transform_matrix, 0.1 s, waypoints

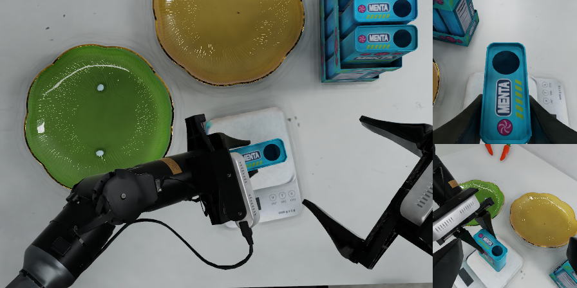R 262 -150 305, 51 68 -52, 81 -58 3, 99. L 268 -53 140, 14 -70 -69, -98 -21 1, 34. Camera 288 -29 805, 0 2 -100, -4 -100 -2
right matrix: 0.282 0.813 0.510 0.262 0.439 -0.582 0.685 -0.150 0.853 0.031 -0.521 0.305; gripper: 0.099
left matrix: 0.157 -0.977 0.143 0.268 -0.677 -0.212 -0.705 -0.053 0.719 0.014 -0.695 0.140; gripper: 0.034

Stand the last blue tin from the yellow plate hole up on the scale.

right matrix: 0.295 0.811 0.506 0.261 0.441 -0.585 0.681 -0.150 0.848 0.022 -0.530 0.304; gripper: 0.100
left matrix: 0.170 -0.975 0.145 0.267 -0.672 -0.223 -0.706 -0.053 0.720 0.023 -0.693 0.136; gripper: 0.027
